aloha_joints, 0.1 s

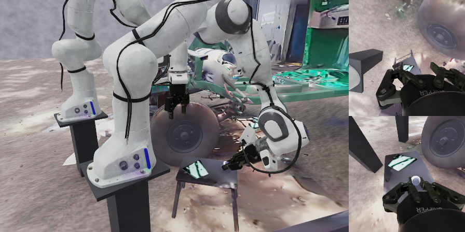R joints -5 57 -19 -108 47 107 2, 391 -364 227, -37 68 -63, 89 46 -3, 30. L joints -64 17 8 -132 -4 150 20, 296 -134 405, 0 1 -100, 96 27 0, 88. Camera -251 -892 761, 54 77 -35, 82 -57 0
[-1.120, 0.305, 0.137, -2.311, -0.063, 2.615, 0.350, 1.00, -0.096, 0.989, -0.332, -1.882, 0.820, 1.860, 0.043, 0.34]

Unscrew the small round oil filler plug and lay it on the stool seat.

[-1.120, 0.305, 0.137, -2.311, -0.063, 2.615, 0.350, 1.00, -0.121, 1.014, -0.314, -1.863, 0.845, 1.868, 0.014, 0.00]
